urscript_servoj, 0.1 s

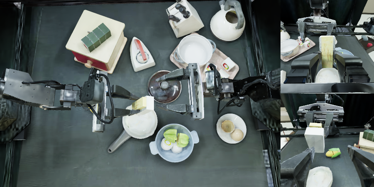R joints -1 0 62 0 -67 0, 2 -51 196, 0 100 5, 100 0 0, 62. L joints -4 -7 49 -2 -28 -1, -28 17 200, -6 -97 -25, -100 5 4, 25. Camera -157 12 819, 25 -1 -97, -4 -100 1
servoj([-0.0163, 0.0087, 1.0867, -0.0019, -1.1655, -0.0010]) # right
rq_move(2) # right
servoj([-0.0762, -0.1276, 0.8560, -0.0392, -0.4801, -0.0126]) # left
rq_move(154) # left

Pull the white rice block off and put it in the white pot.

servoj([-0.0056, 0.0571, 1.1011, -0.0003, -1.2647, -0.0032]) # right
servoj([-0.0233, -0.0930, 0.9494, -0.0375, -0.7537, 0.0360]) # left
rq_move(255) # left
